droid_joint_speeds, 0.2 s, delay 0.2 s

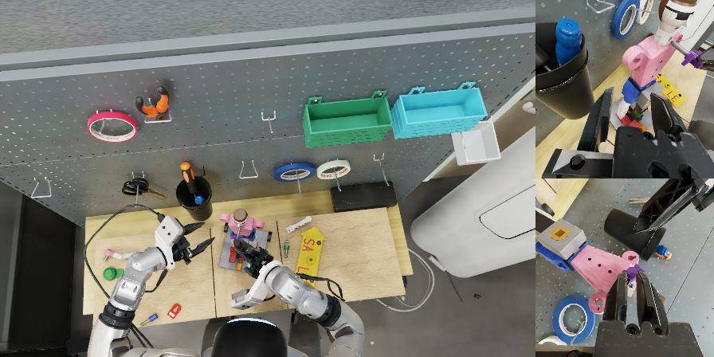R joints -38 -18 35 -36 -65 1 67, 268 65 323, 58 69 -42, 6 49 87, 9. L joints -10 65 10 -24 -52 39 -37, 295 148 296, 60 -68 -42, -75 -66 0, 40. Camera 75 -10 1257, 36 2 -93, 8 -100 1

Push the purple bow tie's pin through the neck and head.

[-0.01, -0.02, -0.02, -0.01, 0.03, -0.01, 0.00, 1.00, 0.00, 0.00, 0.00, 0.00, 0.00, 0.00, 0.00, 0.50]
